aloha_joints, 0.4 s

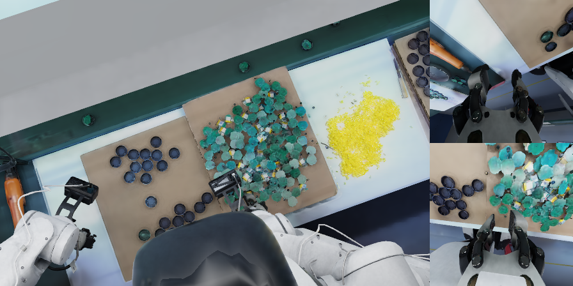R joints -101 -59 45 -133 -92 44 82, 192 -111 45, 33 6 -94, 16 -99 0, 30. L joints 26 -21 -1 -124 21 16 -70, 260 271 92, 0 1 -100, -65 -76 0, 46. Camera 183 -38 1296, 14 -5 -99, -33 -94 0
[0.453, -0.359, -0.024, -2.160, 0.373, 0.282, -1.213, 0.38, -1.765, -1.021, 0.793, -2.326, -1.607, 0.768, 1.432, 0.25]

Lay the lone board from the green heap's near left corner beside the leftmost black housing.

[0.449, -0.351, -0.026, -2.162, 0.360, 0.276, -1.206, 0.40, -1.795, -1.042, 0.820, -2.328, -1.625, 0.735, 1.427, 0.24]
